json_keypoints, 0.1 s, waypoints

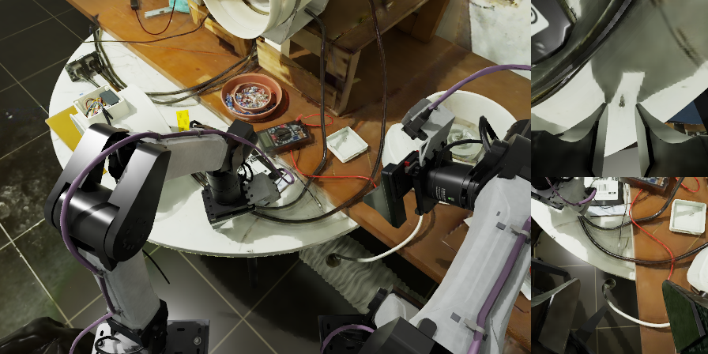R 195 -207 210, 66 56 -51, 65 -76 0, 87. L 253 100 -15, 0 -4 -100, -97 -25 1, 27. Camera -118 5 697, 56 -2 -83, -3 -100 0
{"right": {"points": [115.9, -273.9, 270.4, 160.0, -166.0, 209.9, 229.3, -247.2, 209.6]}, "left": {"points": [252.7, 105.1, 105.2, 229.8, 94.2, -14.4, 275.7, 106.2, -14.9]}}

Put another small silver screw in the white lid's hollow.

{"right": {"points": [115.0, -273.6, 269.5, 159.3, -165.5, 209.4, 228.6, -247.0, 209.0]}, "left": {"points": [252.6, 105.2, 99.8, 229.2, 93.9, -19.8, 275.9, 106.2, -20.3]}}
